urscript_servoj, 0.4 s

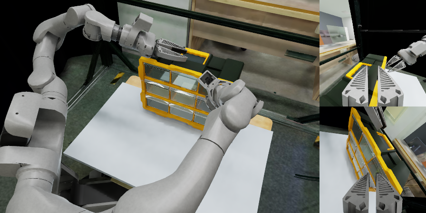R joints 48 -30 -103 -80 54 -4 57, 565 144 257, 12 72 -68, 76 37 53, 24. L joints 155 76 -130 -137 -138 45 39, 474 271 358, 93 -19 -33, -20 -98 0, 36. Camera 283 -462 897, 9 66 -74, 99 -14 0
servoj([0.8399, -0.5255, -1.7928, -1.4029, 0.9383, -0.0675, 0.9955]) # right
rq_move(204) # right
servoj([2.7129, 1.3292, -2.2626, -2.3869, -2.4155, 0.7897, 0.6774]) # left
rq_move(178) # left

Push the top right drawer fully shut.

servoj([0.8328, -0.4986, -1.7894, -1.3683, 0.9438, -0.0647, 1.0026]) # right
rq_move(200) # right
rq_move(175) # left
